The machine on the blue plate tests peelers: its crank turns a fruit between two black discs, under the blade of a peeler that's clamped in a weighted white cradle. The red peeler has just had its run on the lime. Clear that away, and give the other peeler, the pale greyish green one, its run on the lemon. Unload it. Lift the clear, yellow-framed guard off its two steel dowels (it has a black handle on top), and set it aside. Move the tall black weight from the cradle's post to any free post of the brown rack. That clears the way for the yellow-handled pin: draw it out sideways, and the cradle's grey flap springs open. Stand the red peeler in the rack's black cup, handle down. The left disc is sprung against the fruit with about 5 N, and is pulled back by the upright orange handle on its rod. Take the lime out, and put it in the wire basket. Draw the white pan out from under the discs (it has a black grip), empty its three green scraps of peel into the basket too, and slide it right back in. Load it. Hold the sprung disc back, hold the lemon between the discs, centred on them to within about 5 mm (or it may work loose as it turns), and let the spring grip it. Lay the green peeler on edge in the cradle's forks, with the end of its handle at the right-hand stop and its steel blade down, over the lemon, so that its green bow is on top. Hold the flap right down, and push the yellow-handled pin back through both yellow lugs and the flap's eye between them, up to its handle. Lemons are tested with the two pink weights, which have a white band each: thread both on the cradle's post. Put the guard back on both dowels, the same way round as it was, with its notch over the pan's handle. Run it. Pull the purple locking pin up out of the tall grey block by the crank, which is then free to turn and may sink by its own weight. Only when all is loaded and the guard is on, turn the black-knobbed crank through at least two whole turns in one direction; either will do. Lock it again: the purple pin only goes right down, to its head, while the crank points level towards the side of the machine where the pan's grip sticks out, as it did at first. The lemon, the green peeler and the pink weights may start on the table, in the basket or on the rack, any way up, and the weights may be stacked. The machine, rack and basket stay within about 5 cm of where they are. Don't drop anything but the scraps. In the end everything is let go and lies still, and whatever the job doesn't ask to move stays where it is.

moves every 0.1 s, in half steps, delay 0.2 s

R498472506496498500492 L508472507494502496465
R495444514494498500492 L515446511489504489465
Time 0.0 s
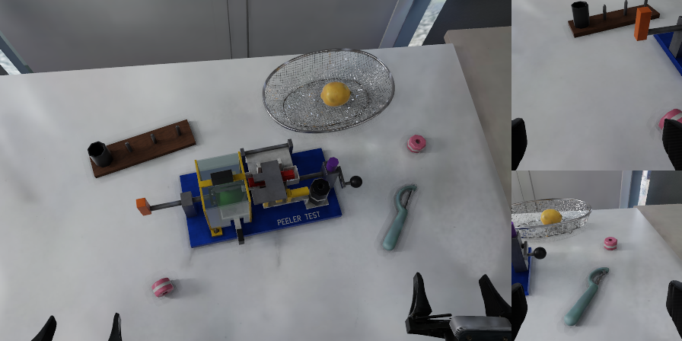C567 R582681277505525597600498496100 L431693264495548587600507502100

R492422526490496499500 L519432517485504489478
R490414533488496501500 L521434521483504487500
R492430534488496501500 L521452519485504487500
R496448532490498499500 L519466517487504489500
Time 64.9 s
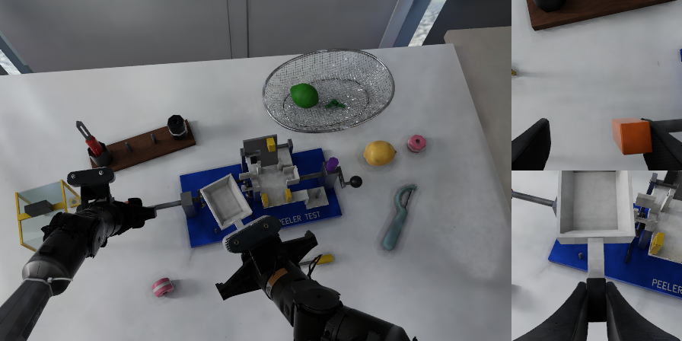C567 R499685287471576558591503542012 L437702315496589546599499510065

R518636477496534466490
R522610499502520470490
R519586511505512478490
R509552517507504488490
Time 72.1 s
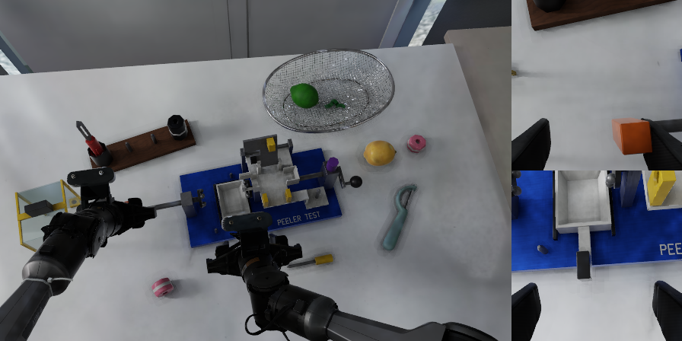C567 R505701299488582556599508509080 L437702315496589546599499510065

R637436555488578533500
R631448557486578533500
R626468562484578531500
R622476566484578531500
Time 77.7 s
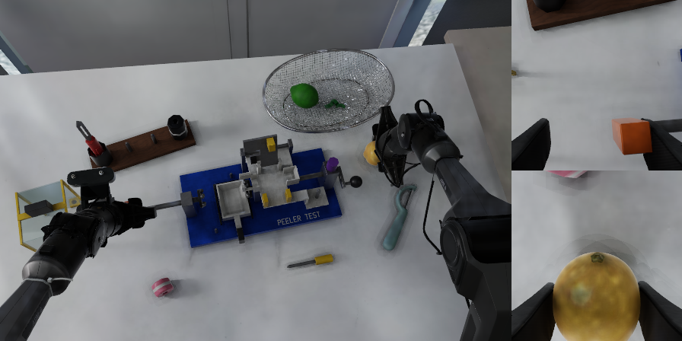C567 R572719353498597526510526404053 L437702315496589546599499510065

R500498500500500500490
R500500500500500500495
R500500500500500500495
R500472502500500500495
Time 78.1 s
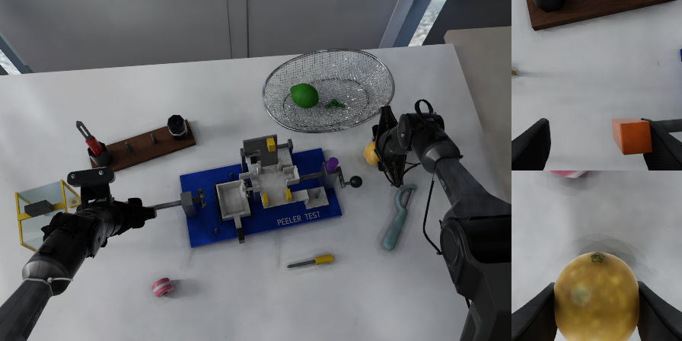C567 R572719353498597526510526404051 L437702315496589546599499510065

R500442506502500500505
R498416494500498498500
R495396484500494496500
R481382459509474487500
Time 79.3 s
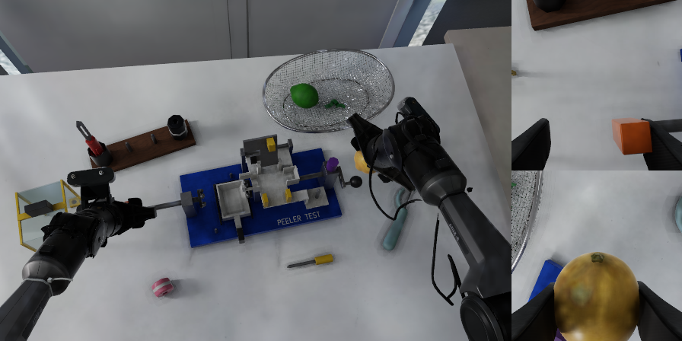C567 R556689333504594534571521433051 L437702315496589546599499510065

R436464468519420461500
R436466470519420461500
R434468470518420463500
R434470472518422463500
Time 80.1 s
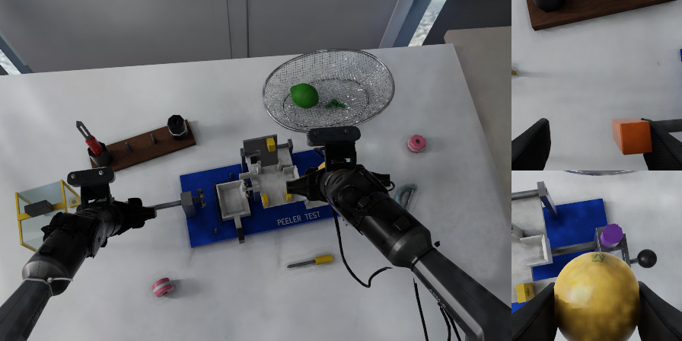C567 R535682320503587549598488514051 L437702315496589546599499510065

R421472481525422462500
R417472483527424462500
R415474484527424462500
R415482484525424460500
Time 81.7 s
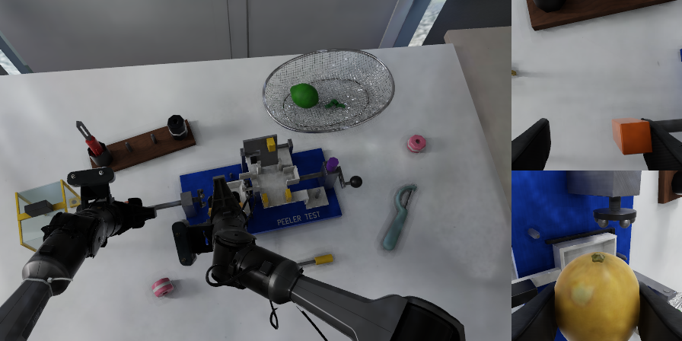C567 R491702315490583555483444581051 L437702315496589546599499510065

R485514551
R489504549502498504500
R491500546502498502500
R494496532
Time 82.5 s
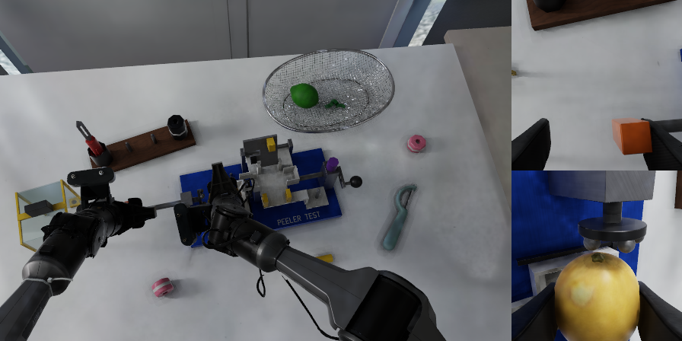C567 R489709324490584553481446582051 L437702315496589546599499510066

R502494506
R500496502
hold
hold
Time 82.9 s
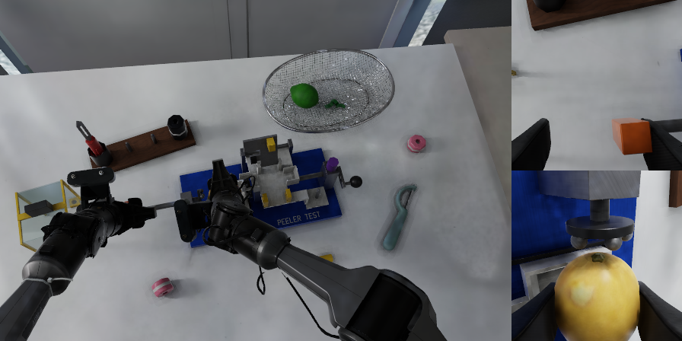C567 R489708325490584553482446582051 L437702315496589546599499510066

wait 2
R506502500
R514506499500500498500
R520506499 L508498505
R524504502 L517494509502502500500
R516498505 L521494509
R505492508502500500500 L523494512
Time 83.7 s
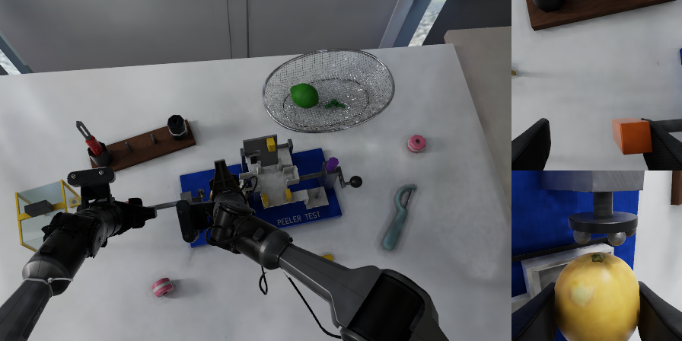C567 R491709325490584553483446582051 L437702315496589546599499510066

R502494506 L525496512
R502494504 L525496512
R502494504 L525496512
R502494504 L525496512
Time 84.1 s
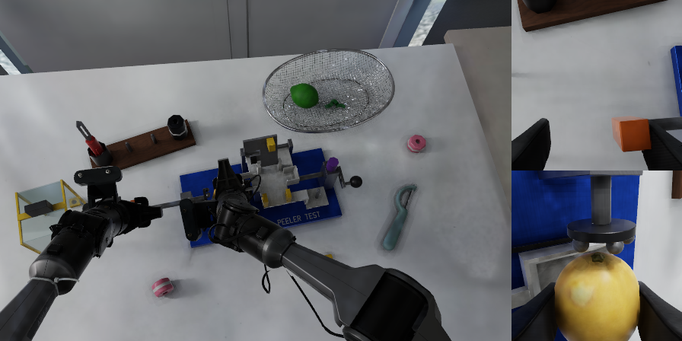C567 R491709326490584553483446582051 L440702316496589546600499510066

R502494504 L525500510
R500494504 L526504506
R500496502 L522504505
L520504505
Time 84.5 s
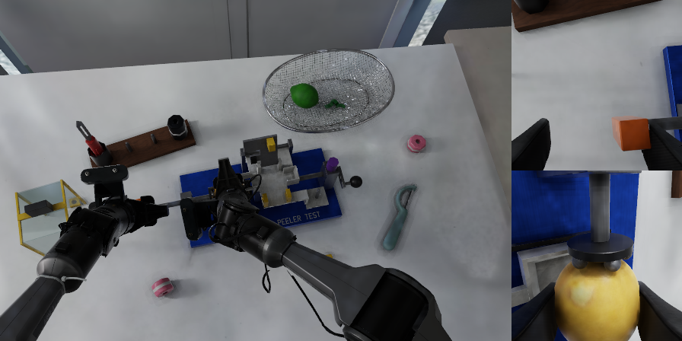C567 R492708326490584553483446582051 L443701316495589546599500510066

L518504505
L516504505
L516504505
L516504505
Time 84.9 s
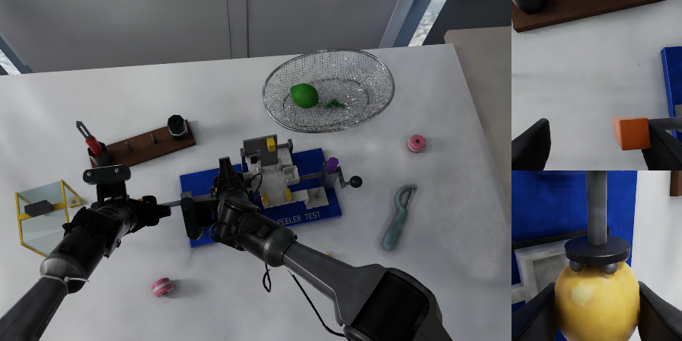C567 R492708326490584553483446582051 L443701316495588546599500511066

L512504505
L510502505
L508498507
R496498498 L508496507
L506496504
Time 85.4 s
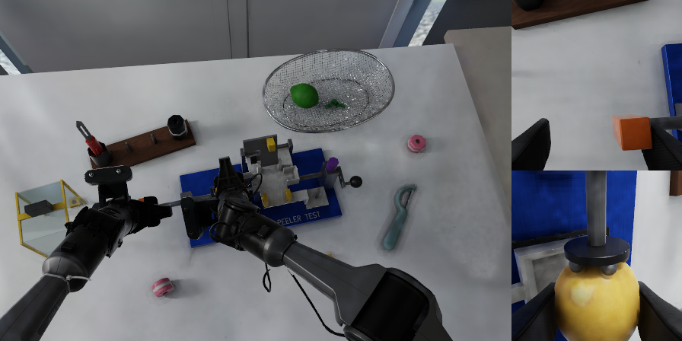C567 R492708327490584554483446582051 L444702316495589545599500510065

L504496504
L502498502
hold
hold
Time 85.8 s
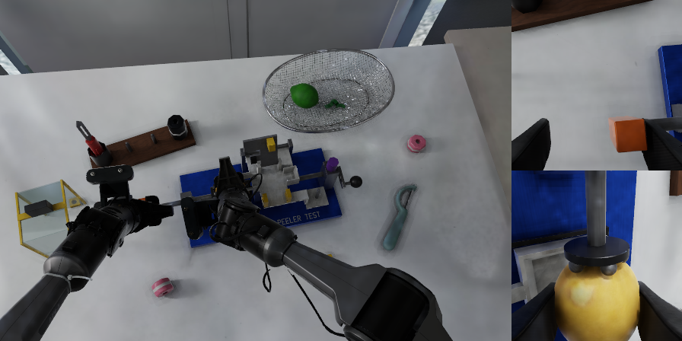C567 R492708327490584554483446582051 L444702316495589546599500510065

hold
hold
R500500500500500502526 L500500500498500500470
R500500500500500502526 L500500500498500500470
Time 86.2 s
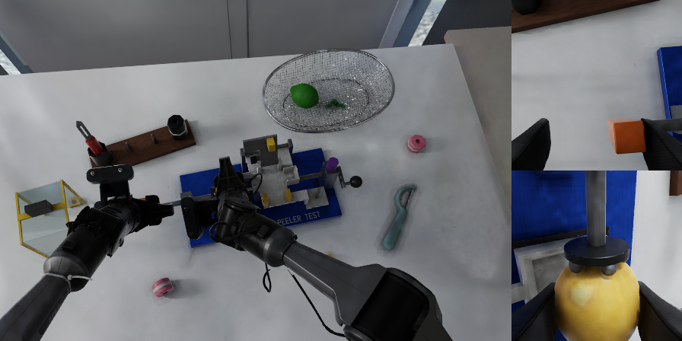C567 R492708327490584554483446582051 L444702316496588546600500510065

R502502500500500500516 L498500500498500500482
R508514497 L488500497
R508518497496502496500 L486500497
R508518497 L488500497
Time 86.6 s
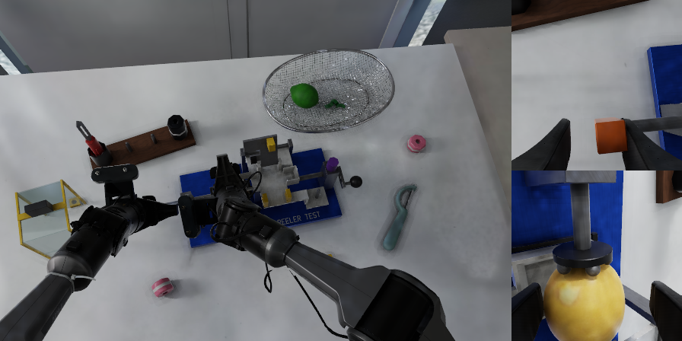C567 R490705327487582555483443581076 L447702317498588547600498509036

R508518497 L488500497
R513502481496500494500 L490500497
R518482465496500494500 L492500499
R519454453502500496500 L494500500
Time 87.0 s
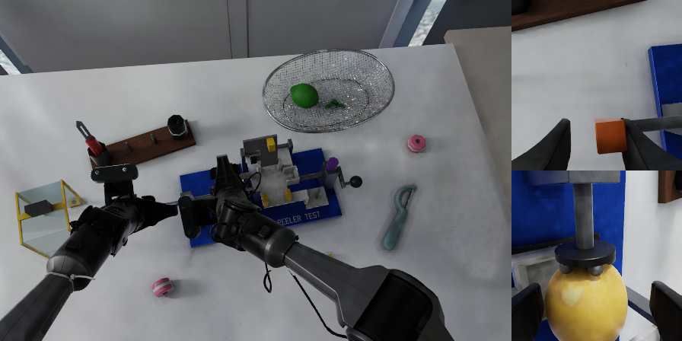C567 R491707327488583555483444581076 L446702317497589546600499508036

R515426447510500501500 L496500500
R531420450516514507500 L503474492
R553424455517526513500 L507448484502498500500
R586452472505548518500 L522420471504500496500
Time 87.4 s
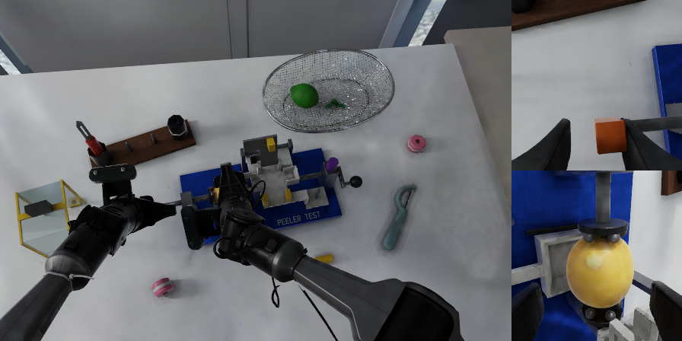C567 R494698318489581557483442580076 L445702316497589546600499509036

R609478487491564521500 L535404462505502490500
R621496496480576523500 L571388460504508472500
R627506496476580523500 L607384461503514458500
R623510492476582523500 L637380463504524444500
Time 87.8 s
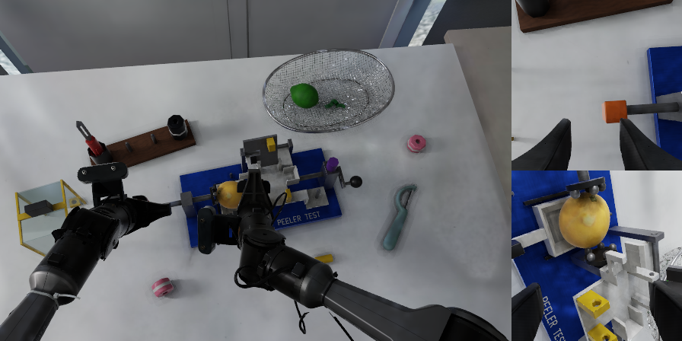C567 R507692315497580559513441580076 L446688311498589546599496512036

R617512490478580523500 L647378459502528438500
R613512487478582523500 L649376458502536436500
R611514487481582521500 L649372458502540436500
R605512489481582521500 L643374457502544438500
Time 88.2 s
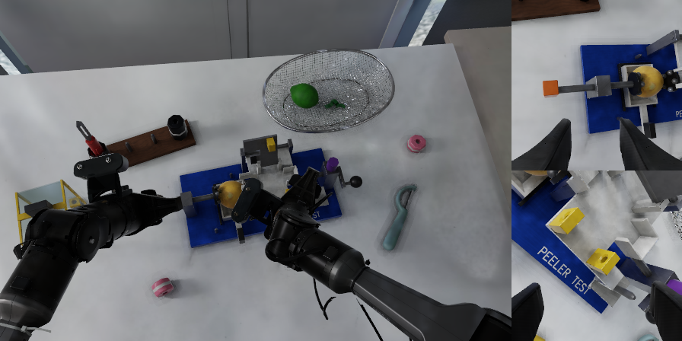C567 R526694314512587548553454571076 L464669306529584546594466504036

R603512491483582521500 L635378457502544440500
R597510492483582519500 L615398461503540448500
R595510492485582519500 L596416468505536456500
R593512494485582517500 L576444477502528468500
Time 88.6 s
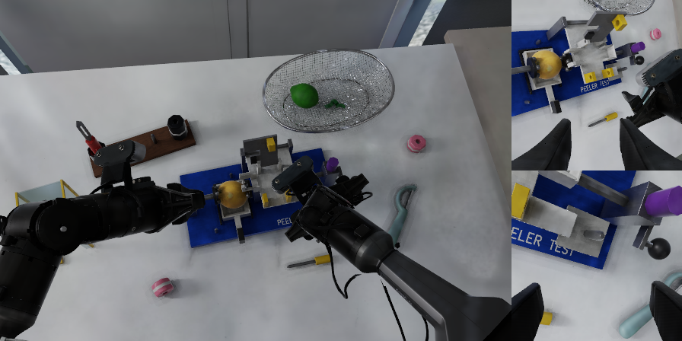C567 R542695313521592532584466542076 L483650301562569537577438485036

R588514496485582517500 L561460482502522476500
R586518496483582515500 L543482487499514486500
R585522493483582515500 L533496490499510492500
R579522493483576513500 L525502492498508494500
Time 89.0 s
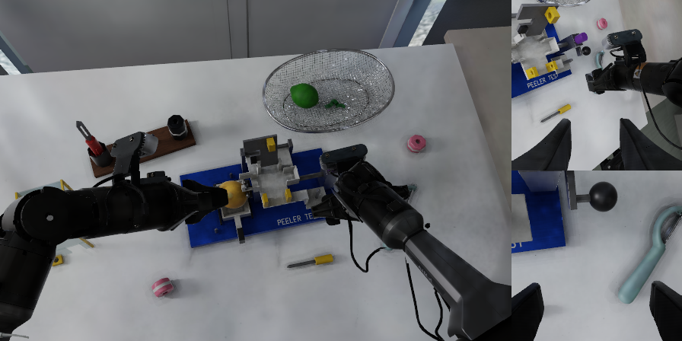C567 R557698312524596515597475502076 L490642299574560531567429478036

R573522493483572513500 L524500494500506496500
R559520490485558509500 L524500494500506496500
R547520487488546507500 L522502493500506496500
R527512490492528505500 L522502495500504496500
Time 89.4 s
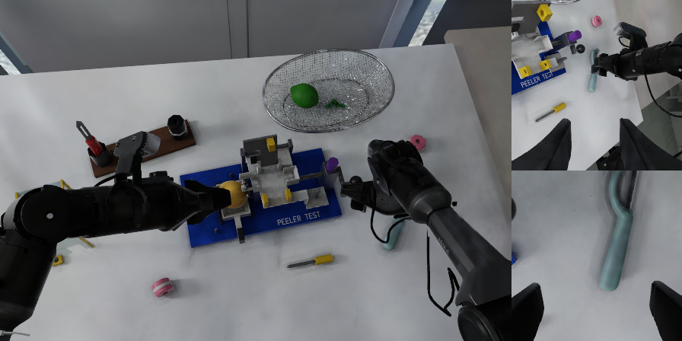C567 R569701311521598498592479466076 L490642298575559530566428477036

R510506495494514504500 L518502495
R502502496496506502500 L514502497
L506502500
hold
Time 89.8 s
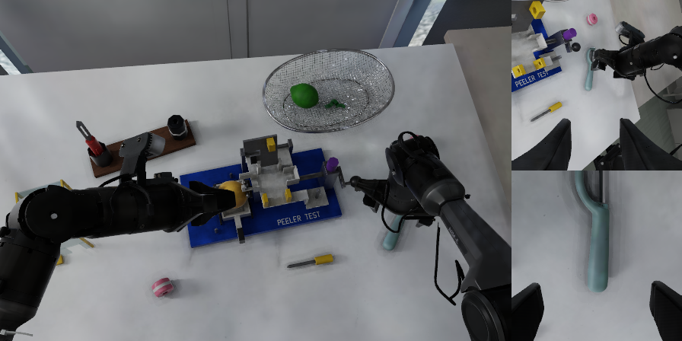C567 R572703310520598492588479457076 L492642298576558529564427476036

hold
hold
hold
hold
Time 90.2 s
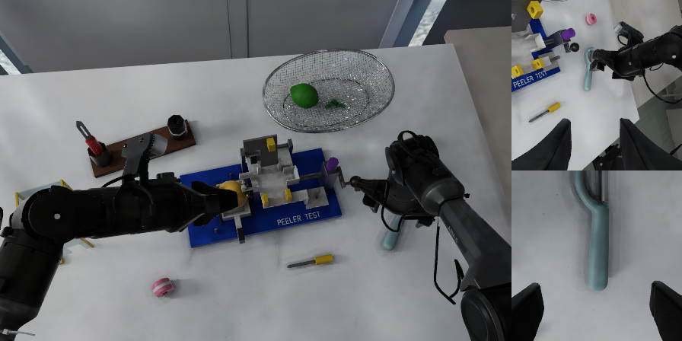C567 R572703310519598492587479456076 L492643298576558529564427476036

hold
hold
hold
R500500500500500500494 L482524505497494510540
R500500500500500500494 L463546510497486520540
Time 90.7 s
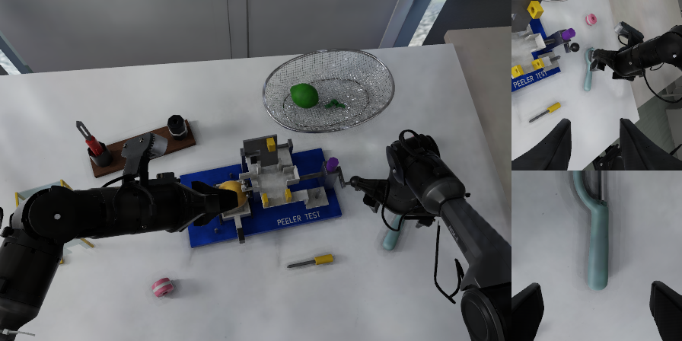C567 R572703310519598491587479456076 L492643298576558529564427476036

L433574518496474534533
L410588524499466546514
L390598529502462554500
L380604530504462558500
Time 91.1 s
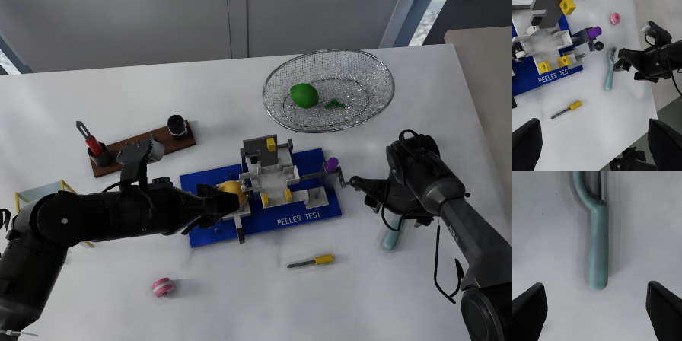C567 R572703310519598491587479456071 L485653300564569534576437485081

R478490503504480500500 L378606532504466560500
R456482503508460501500 L376604532504470560500
R429468507512436499500 L374602534504474560500
R411458514516422499500 L374606534502478560500
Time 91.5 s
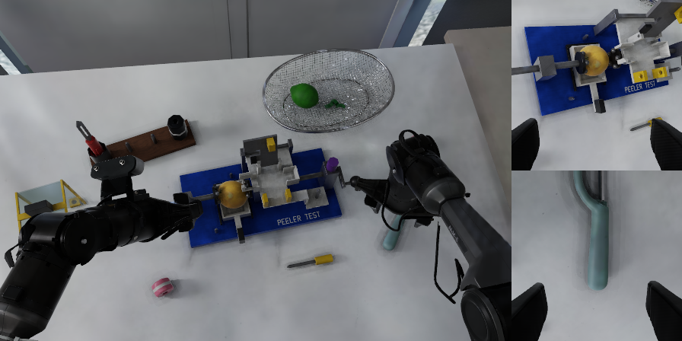C567 R570702310519598492590479460071 L466671303531585543594465500082

R407456516518416497500 L388600535503484550500
R405456518520414497500 L404590534503488542500
R403458520520414495500 L435572538504492526500
R401462518518414493500 L463558540505496514500
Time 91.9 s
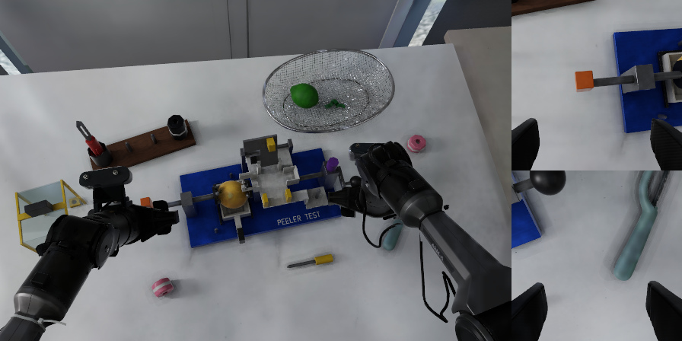C567 R556697310519598506598481500071 L449688307502590544599494508082

R399466517518414493500 L481552543504498506500
R399468515519414491500 L487550541
R395470515519414491500 L482542529
R393474515519414489500 L477530519
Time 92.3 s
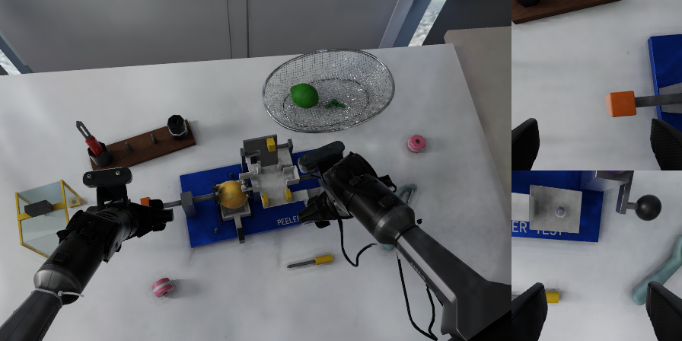C567 R541693312515597520588477542071 L446699313496590544600499509082

R389480515517414487500 L467514508
R387486515517414485500 L462506502
R385492513517414483500 L460502497
R383494512519416483500 L458498495
